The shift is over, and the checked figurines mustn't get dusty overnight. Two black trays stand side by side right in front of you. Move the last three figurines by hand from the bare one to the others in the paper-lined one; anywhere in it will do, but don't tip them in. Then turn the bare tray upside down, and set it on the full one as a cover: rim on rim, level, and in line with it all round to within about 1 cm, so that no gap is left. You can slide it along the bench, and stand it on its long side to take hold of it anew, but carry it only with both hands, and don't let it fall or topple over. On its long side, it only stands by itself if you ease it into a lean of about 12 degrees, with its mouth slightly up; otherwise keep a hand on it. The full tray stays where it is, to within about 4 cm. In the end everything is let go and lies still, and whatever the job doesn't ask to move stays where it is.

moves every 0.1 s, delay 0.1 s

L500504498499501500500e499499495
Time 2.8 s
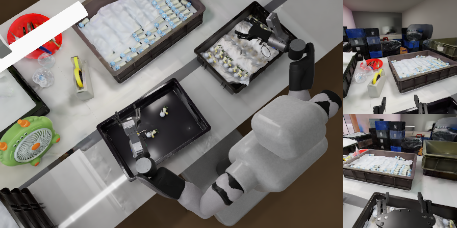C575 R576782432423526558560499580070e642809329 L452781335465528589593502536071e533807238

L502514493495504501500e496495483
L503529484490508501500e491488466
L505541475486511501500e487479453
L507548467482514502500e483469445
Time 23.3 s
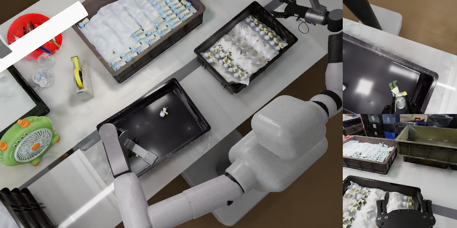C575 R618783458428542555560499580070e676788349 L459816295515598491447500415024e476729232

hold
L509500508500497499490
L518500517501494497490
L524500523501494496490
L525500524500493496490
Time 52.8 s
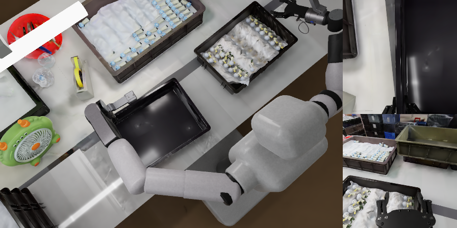C575 R618783457428542555560499580066e676788349 L432832339505598517555512417020e473740264

R476506479502490496480 L502466495
R475506478503488496495 L500463497501499501482
R475507477503488495500 L495461502506499504483
R475507477503488495500 L492461507511499507484
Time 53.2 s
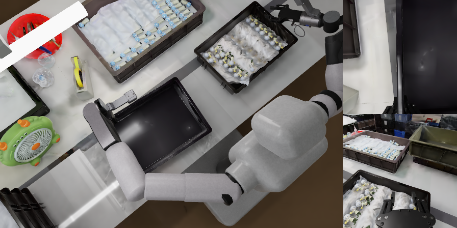C575 R609784449423544546548493588041e677787348 L433821337504598518555512417016e472735258

R474507476503488496500 L489462512513499508485
R474507477503489496500 L487464515513499508490
R474506477502488496500e509489503 L484466518512499508490
R474506477502488495500e511486505 L483469520512499507490
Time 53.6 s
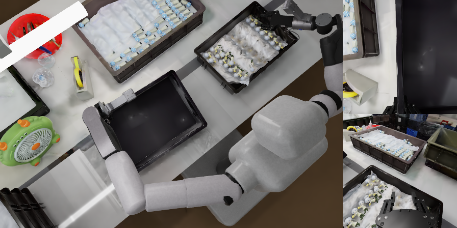C575 R598786440419547534532487594041e679786348 L428808341494594533553531421016e472732249

R476508478503488494500 L481471522511499507490
R474507476503488496500 L481472522511499507490
R474506476503488496500 L480473524511499508490
R474505476503488496500 L480474525511499508490
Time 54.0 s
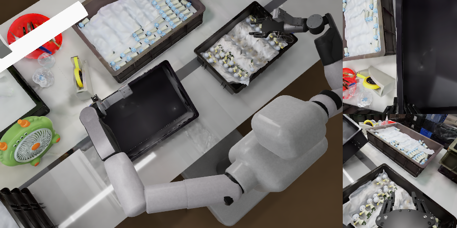C575 R588789431417551523515482597041e681781350 L421798349484587546550547428016e473731249

R474504477503488496500e505485512 L480475525510500507490
R474505477504488496500e505483514 L480477525511499507490
R475506478504488495500 L481477525512499508490
R475506477503488495500 L482477524513499509490
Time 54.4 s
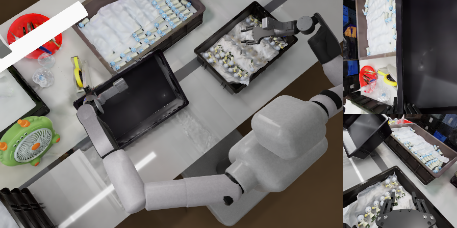C575 R578791422417555511498477597041e682776355 L413790359475577559545563437016e472731251

R474504478503488496500 L487477518514499510490
R474503477503488496500 L493477511516499511490
R474503478504488496500 L505481494515499510490e504514464
R474503478504488497500 L515485480513499509490e508515453
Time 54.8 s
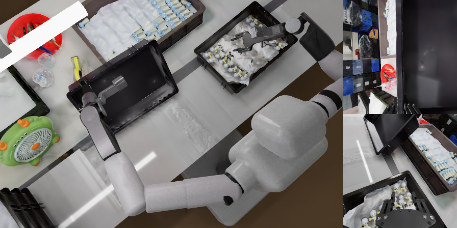C575 R568794413420560499480474595041e681772362 L409781365464559572534581452016e473733246

R474503479504488497500 L521490473512499508490
R474502478504488496500 L522492472512500508490
R474501478504488496500 L523495473511500507490
R473501478503488497500 L523498472510500507490
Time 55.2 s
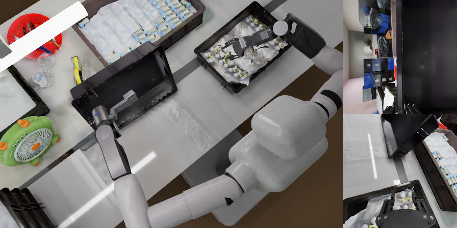C575 R558797404425565489463471588041e675770370 L416776355457540581524592468016e477738229

R472501478503488498500e476501519 L523497472510500507490
R473501479503489497500e475500519 L523496472510500507490
R474502480503490497500 L523494472510500507490
R472501478502491498500 L522493472510500507490
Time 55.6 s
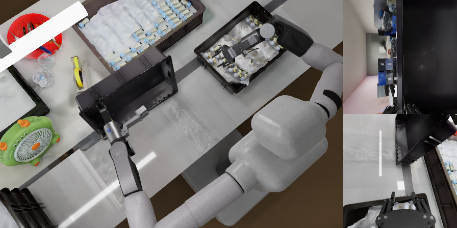C575 R548799395431570481448470580041e666771377 L425774344453522586513597482016e484738215

R472502477501495499500 L522494472510500507490
R472501477e481502508 L522495472511500508490
R472501476e483501507 L522497472511499508490
R474502477 L521499472510499507490
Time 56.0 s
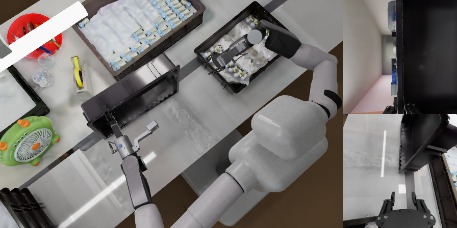C575 R537800386433571478443471577041e656774380 L434772333452503588502600498016e491737207

R475501479 L520501474509500506490
R478500482 L517503478507500505490
R482499485 L513502483506500505490e501493499
R489499491 L508501490503500503490e499494501
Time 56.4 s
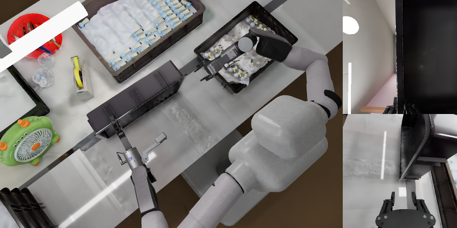C575 R528801379434571478443471577041e649776382 L441772323452488587493599510016e494736203

R492499493 L506502493502500502490
R492499495e496496504 L507501492503500503490
R492499494e496496504 L507501492503500503490
R495500497 L505501494503500502490
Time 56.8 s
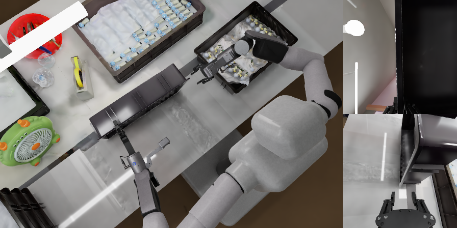C575 R525801376433571477442470576041e646777382 L444773319453482586489598515016e493735204

R495500497 L505501495
R495500497 L505500495502500502490
R495499497 L505500495502500502490
R495500497 L504501495502500502490
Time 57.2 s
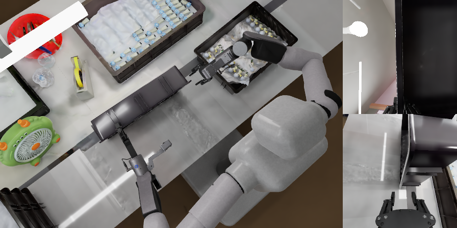C575 R523801375433571477442470576041e644776383 L446773317453479586488598518016e493735204

R496500498 L503500497
R497500499
hold
hold
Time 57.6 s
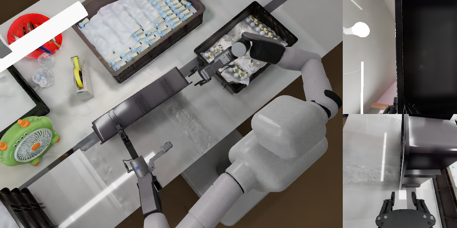C575 R522801374433571477442470576041e643777383 L447773316453477585487597519016e493735204

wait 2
R496505497501501498500
R493510494501502496500
R489509490500502495500
R489506491500502496500
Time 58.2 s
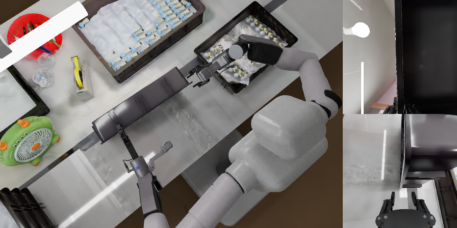C575 R520804373436574480443472577041e640777383 L447773316453477585486597519016e493735204

R490504491501501497500
R493503493501501498500
R493501495
R494500496
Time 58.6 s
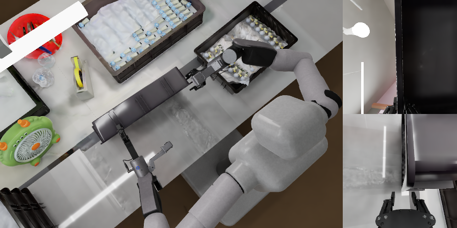C575 R517806370438577482444474578041e635778383 L447773316453477585486597519016e493735204

R494500496
R494500495
R494500495
R496499497500500500460
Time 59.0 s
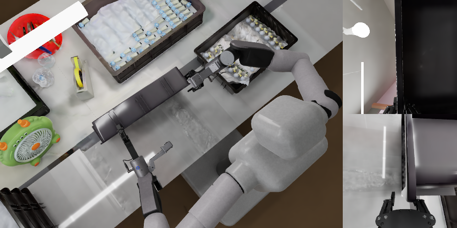C575 R515806368438577482444474578041e632778383 L447773316453477585486597519016e493735204

R498499499500500500460
R500500500500500500473
R501501499499499500490
R501501499499499500490
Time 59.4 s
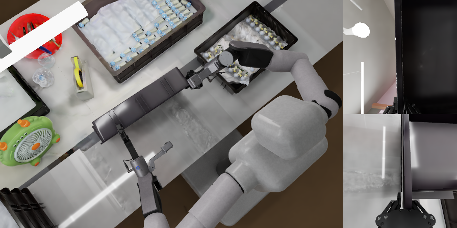C575 R514805368438577482444473578012e631778383 L447773316453477585486597519016e493735204

R501501499499500499489
hold
hold
hold
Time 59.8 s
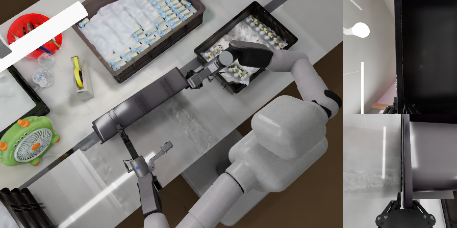C575 R514805368438577482444474578012e631778383 L447773316453477585486597519016e493735204

hold
L500500500500500500520
L500500500500500500520
L500500500500500500517
hold
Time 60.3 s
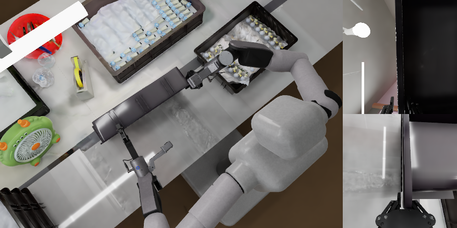C575 R514805368438577482444474579012e631778383 L447773316453476585486597519033e493735204

hold
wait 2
L506504490500500500505
L512507480
L507511471
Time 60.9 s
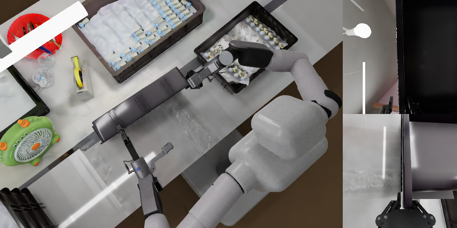C575 R514805368438577482444474579012e631778383 L448773314454475585485597520038e494734203

L500510468
L486507469
L477505473
L472502476
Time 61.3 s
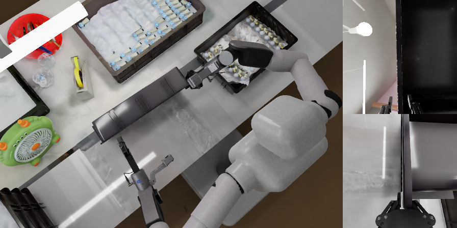C575 R514805368438577482444474579012e631778383 L445776301453476585486597520039e498731200

L470500478
L469500479
L468500479
L469504482
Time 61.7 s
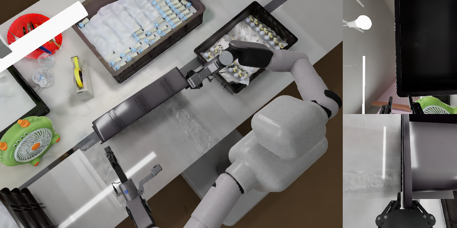C575 R514805368438577482444474579012e631778383 L433777292453477585486597519039e498732200

L469507485
L476510491493502494500
L483511496487503489500
L485505496486502489500
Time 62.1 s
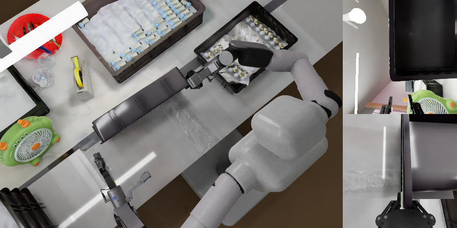C575 R514805368438577482444474579012e631778383 L424782288454490588496599509039e497732201

L486506498486502489500
L488506500487503489500
L489507501487503488500
L490509503486503488500
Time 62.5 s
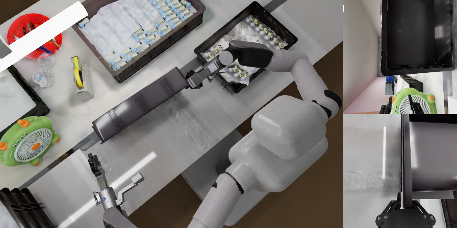C575 R514805368438577481444474579012e631778383 L420787288458514589512599490039e501729198

L492510504486503489500e496494504
L493511506486503488500e493495507
L496513508485503487500
L496512509486504488500
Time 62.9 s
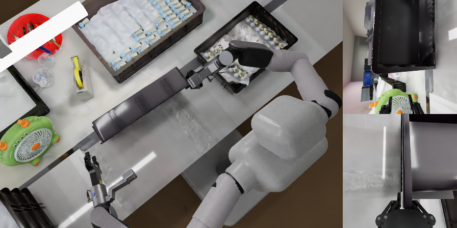C575 R514805368438577481444474579012e631778383 L417792289466541585529590468039e499728199

L496511510487504488500
L495512510487503488500
L495511510487503488500
L496511511486503488500
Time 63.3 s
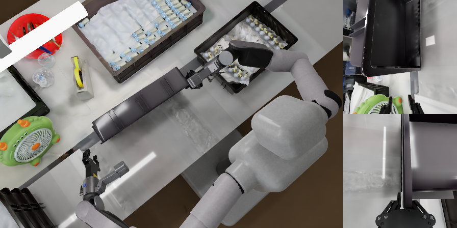C575 R514805368438577481444474579012e631778383 L416799291480563575543574448039e494731204

L496509512487503488500
L498508515488504488500
L498508515487503488500
L501506517487503488500
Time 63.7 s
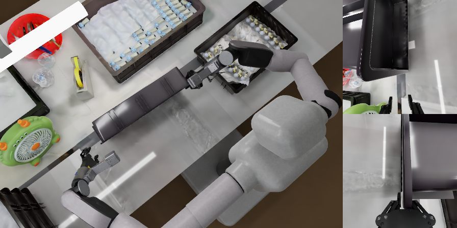C575 R514805368438577481444474579012e631778383 L416805294497581559552551432039e485739213

L503504517489503489500
L502501514494502494500
L503499511497501497500
L505500507497500497500
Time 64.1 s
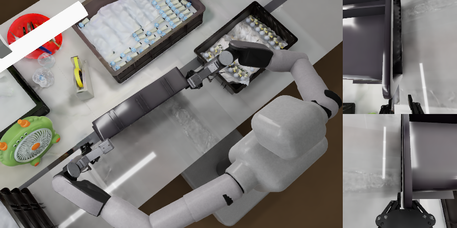C575 R514805368438577481444474579012e631778383 L417807298510588546555534424039e479744225

L505500507498501497500
L505500506498501498500
L505501506497501498500
L506501507497501498500
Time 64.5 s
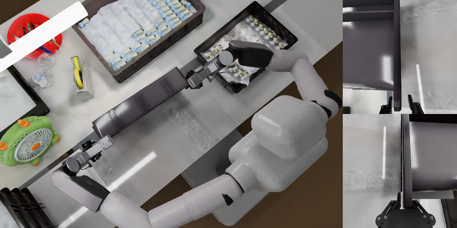C575 R514805368438577481444474579012e631778383 L419808300513589543556529422039e478744228

L503500505
L501499503
L501499502
L501500502
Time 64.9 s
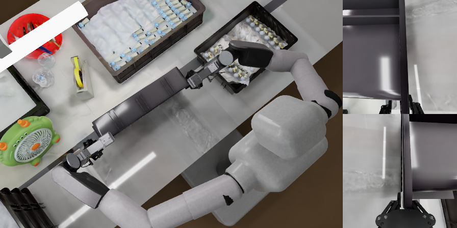C575 R514805368438577481444474579012e631778383 L420808301514590540556526421039e477742229

L501500502
L501500502
hold
hold
hold
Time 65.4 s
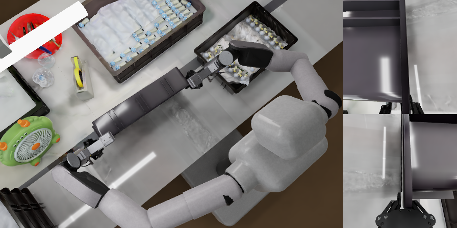C575 R514805368438577481444474579012e631778383 L420808302515590541556526421039e477742229

hold
L504498503
L508497506
L508497505
L504499502
L503500501e500493500
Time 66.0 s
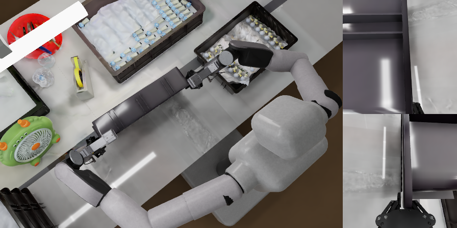C575 R514805368438577481444474579012e631778383 L423807304515590541556526421039e477741228

L503500501e500492499
L504499501
L505499503
L505500502
